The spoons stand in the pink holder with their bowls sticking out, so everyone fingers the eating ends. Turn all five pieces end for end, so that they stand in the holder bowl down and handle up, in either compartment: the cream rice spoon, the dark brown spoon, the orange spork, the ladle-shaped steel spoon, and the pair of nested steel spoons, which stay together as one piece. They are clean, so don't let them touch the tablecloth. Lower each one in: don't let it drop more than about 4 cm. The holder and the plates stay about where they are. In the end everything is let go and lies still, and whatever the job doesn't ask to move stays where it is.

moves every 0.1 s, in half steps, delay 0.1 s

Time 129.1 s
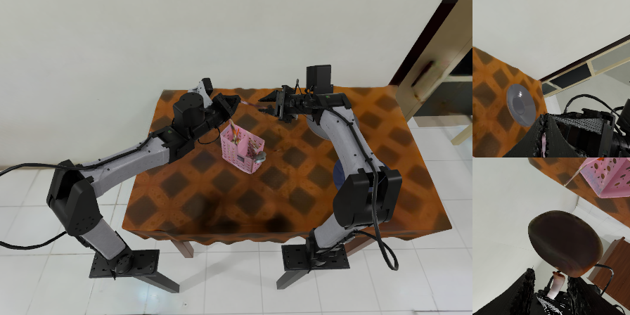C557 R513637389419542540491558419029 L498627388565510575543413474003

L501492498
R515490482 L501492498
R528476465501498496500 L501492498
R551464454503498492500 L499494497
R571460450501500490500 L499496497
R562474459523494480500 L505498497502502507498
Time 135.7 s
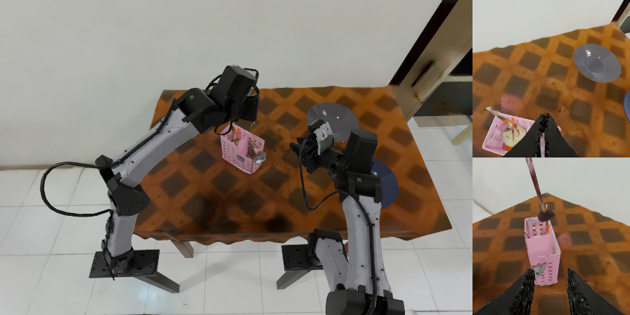C557 R538643358437532571575500566029 L508629383538558572591488461003

L496512499498500506498
L496512499498500506498
L496512499498500506498
L496512499498500506498
L496512499498500506498
L498510499
L498510499
L500506500
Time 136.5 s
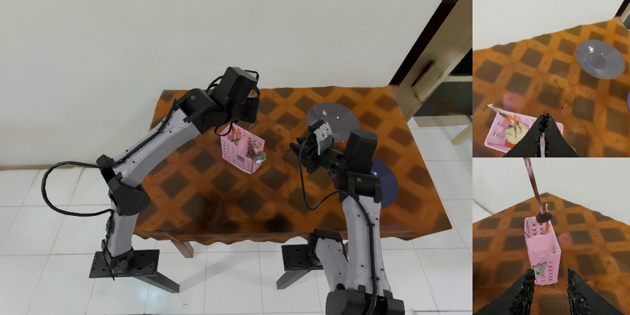C557 R538644358437533571575500566029 L507630383537559572592490461003

hold
hold
hold
hold
hold
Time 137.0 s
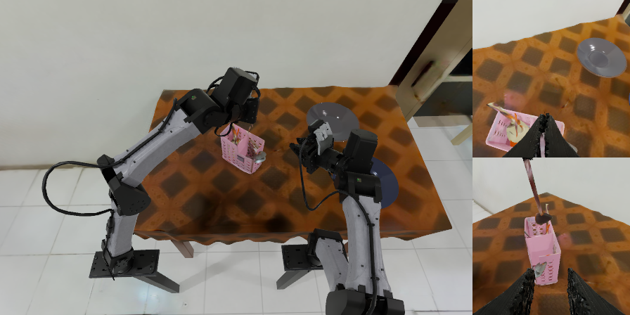C557 R538644358437533571575500566029 L507631382536560571592490461003

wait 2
L500496500
L500496500
L500502500498502499498
L503510499496504501498
L501520496491508501498
L504528495487510502498
L502534494484512503498
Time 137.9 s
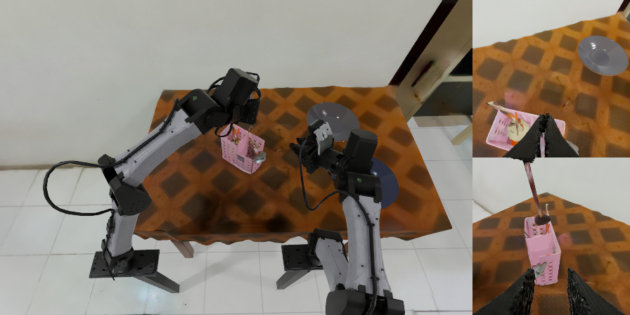C557 R538644358437533571575500566029 L507632382536561571592491461003

L501538492482512503498
L498540493482510503498
L494540498484508503498
L494552504484506505498
L499566508483504507498
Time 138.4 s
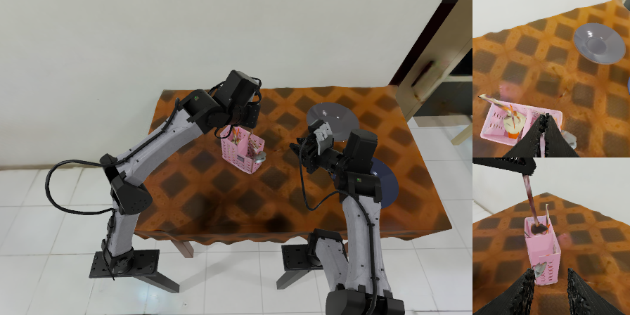C557 R538644358437533571575500566029 L508636381538566565590491457003

L511570518487502500498
L523570527491500495498
L517562525497500491498
L511546523501500484498
L501552517503500484498
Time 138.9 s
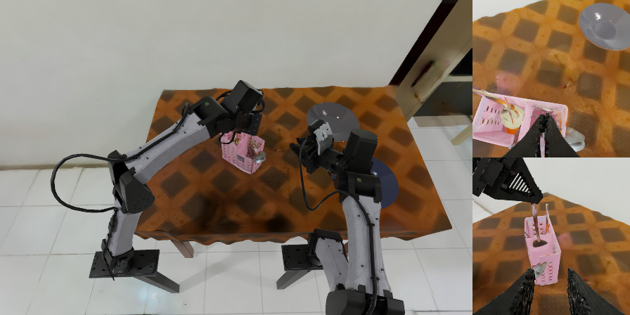C557 R538644358437533571575500566029 L509651382534572561590494457003

L494534513506500483498
L496484511510500476498
L501474517508500477498
L503484518502500480498
L497504516498500487498
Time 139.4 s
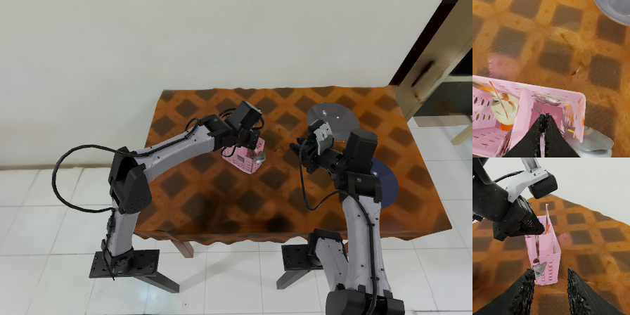C557 R538644358437533571575500566029 L509668383531575559591495458003

L491524510487500496498
L487532506479498499498
L488530504478498501498
L489536507477498501498
L491534508477498499498
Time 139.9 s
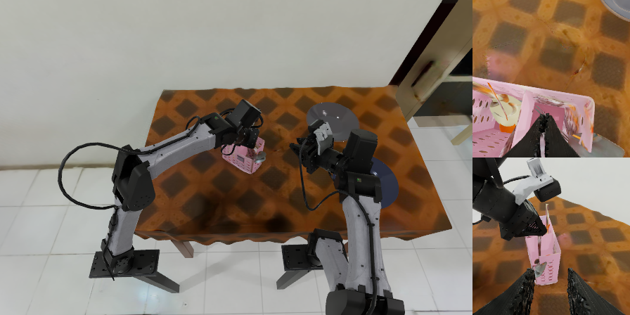C557 R538644358437533571575501566029 L508671385530578555591494458003

L495530509480498498498
L494522506484498497498
L494518504484498497498
L494516504485498495498
L495516509487496496498
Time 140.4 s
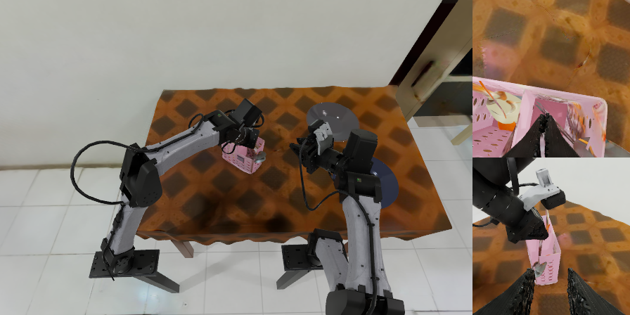C557 R538644358437533571575501566029 L508675386528581550591494458003

L493518508487496496498
L495516509487496496498
L496510507491496497498
L494504506495496496498
L492504504495496496498
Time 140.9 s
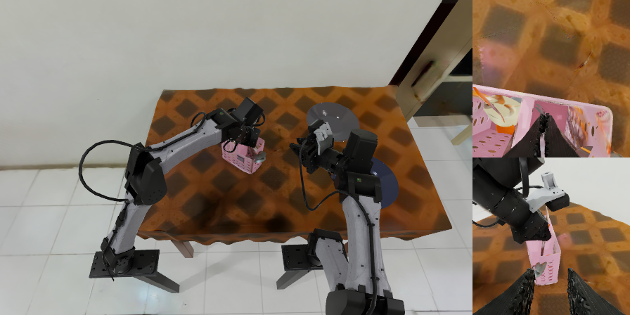C557 R538644358437533571575501566029 L509677388528583549591494459003

L492504504495496496498
L492504504495496496498
L492504504493496496498
L492504504493496496498
L492504504495496496498
L492504504495496496498
L492504504495496496498
L492504504493496496498
L493504502493496496498
L492504504495496496498
L492504504495496496498
L492504504495496496498
L493504502495496496517
L492504504495496496517
L492504504495496496512
L493504502495496496500
